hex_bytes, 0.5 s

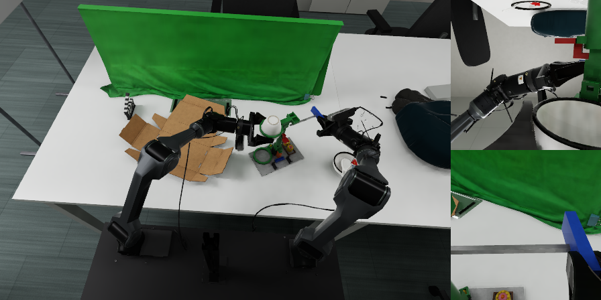R 392 733 600, -36 37 85, 92 -3 40, 11. L 183 734 535, 99 11 -9, 9 -1 100, 76. Camera 934, 2 85 52, 100 -2 0

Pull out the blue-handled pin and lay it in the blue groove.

75B81B7C27F9801807FFF97480E7EA7E69377F8A46
